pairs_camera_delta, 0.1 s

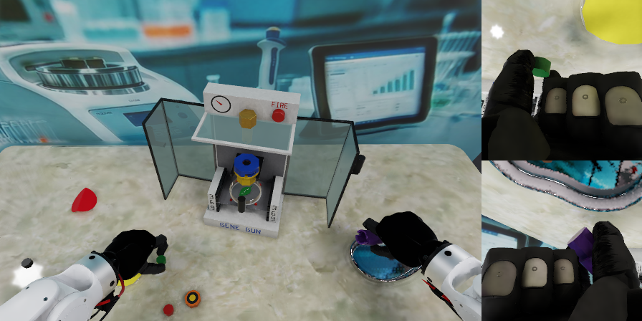R 311 181 703, -31 37 87, -1 92 -39, 23, tips -34 -109 211, -35 -154 209, -15 -109 143, -2 -110 132, 8 -111 124. L -185 231 704, 60 47 65, -19 -70 69, 17, tips -21 114 208, -23 152 206, -10 112 139, 3 112 130, 13 114 120. Camera 715, 0 -70 -72

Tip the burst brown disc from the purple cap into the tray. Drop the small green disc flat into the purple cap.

R: position x=-59 y=+6 z=-13 rotation rx=-3.5 ry=-9.6 rz=+7.3 grip=-17 thumb thumb_x=+0 thumb_y=+0 thumb_z=+0 index index_x=+0 index_y=+0 index_z=+0 | L: position x=+31 y=-25 z=-35 rotation rx=+0.5 ry=+1.0 rz=+0.3 grip=-17 thumb thumb_x=+0 thumb_y=+0 thumb_z=+0 index index_x=+0 index_y=+0 index_z=+0
